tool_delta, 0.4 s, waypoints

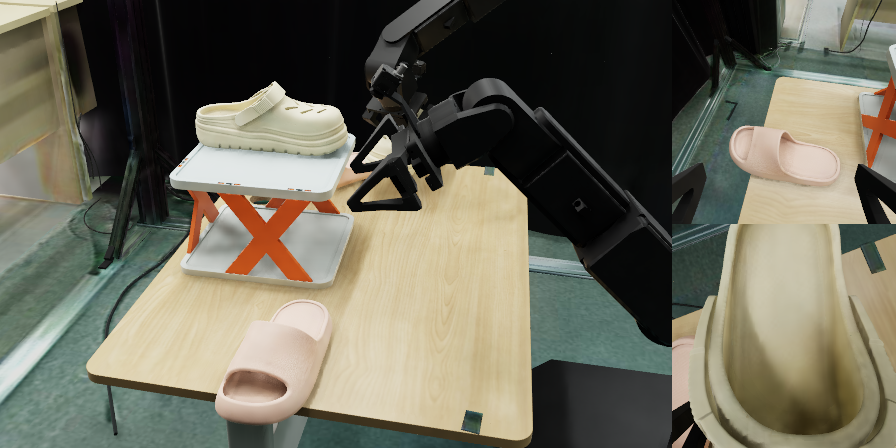R 139 538 1356, 27 88 40, 83 0 -56, 90. L 28 367 766, -85 53 4, 5 0 100, 99. Camera 653, 0 48 88, 100 0 0

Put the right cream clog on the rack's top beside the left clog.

R493536439473499545480 L500500500500500500500
